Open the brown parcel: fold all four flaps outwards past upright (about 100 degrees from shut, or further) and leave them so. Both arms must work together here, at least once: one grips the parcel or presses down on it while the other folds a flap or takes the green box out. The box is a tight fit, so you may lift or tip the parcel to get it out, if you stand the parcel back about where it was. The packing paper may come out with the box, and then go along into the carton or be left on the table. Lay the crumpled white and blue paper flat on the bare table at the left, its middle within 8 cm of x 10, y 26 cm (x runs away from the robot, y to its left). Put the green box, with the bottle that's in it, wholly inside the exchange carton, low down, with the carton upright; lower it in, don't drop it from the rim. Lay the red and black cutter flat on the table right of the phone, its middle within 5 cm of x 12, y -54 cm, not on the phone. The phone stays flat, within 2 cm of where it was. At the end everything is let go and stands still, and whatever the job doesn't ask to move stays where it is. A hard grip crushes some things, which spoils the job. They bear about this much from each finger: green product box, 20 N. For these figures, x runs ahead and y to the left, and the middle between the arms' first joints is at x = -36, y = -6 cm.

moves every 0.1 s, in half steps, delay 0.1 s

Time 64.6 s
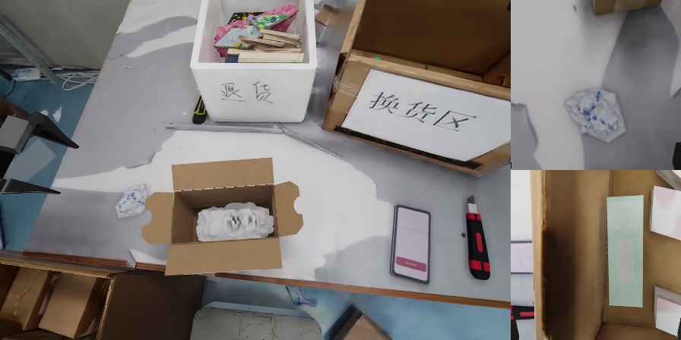C568 R597576337470595487531522593089e612531236 L410606292552585495489500401088e335536200

hold
hold
hold
hold
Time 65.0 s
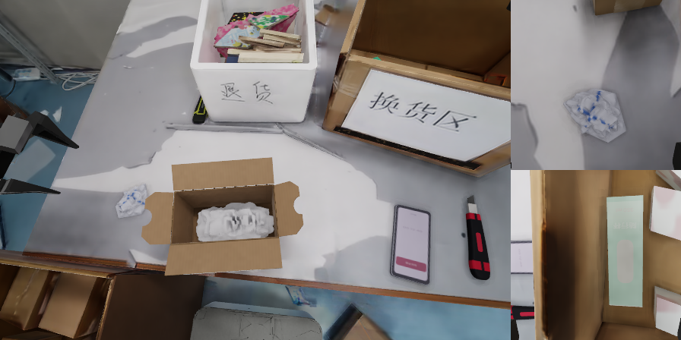C568 R597576337470595487531522593089e613531236 L410606292552585495489500401088e335536200

hold
hold
hold
hold
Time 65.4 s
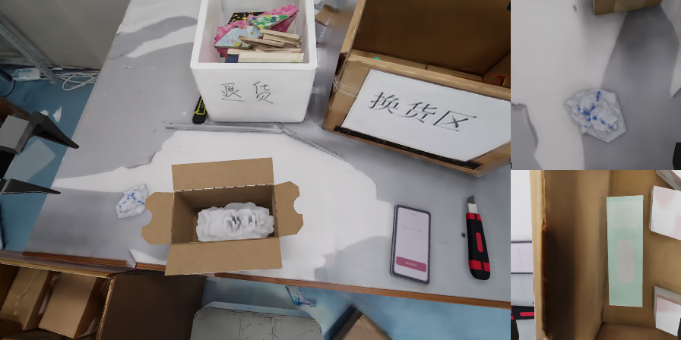C568 R597576337470595487531522593089e613531236 L410606292552585495489500401088e335536200

done
